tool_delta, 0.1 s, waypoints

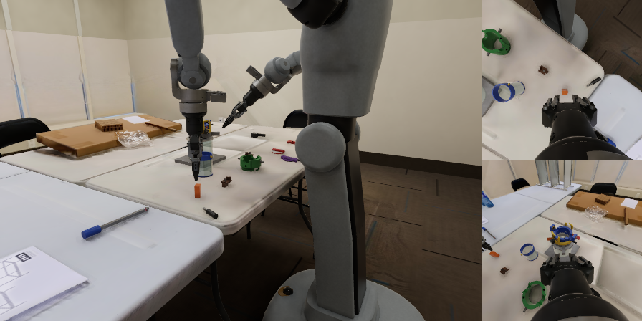R -65 223 1227, -70 71 -3, -3 0 100, 31. L -128 301 850, 0 100 0, 9 0 -100, 41. Camera 371, 0 29 96, 100 0 0

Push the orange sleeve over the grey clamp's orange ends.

R501500500500500499501 L500498517500501509501
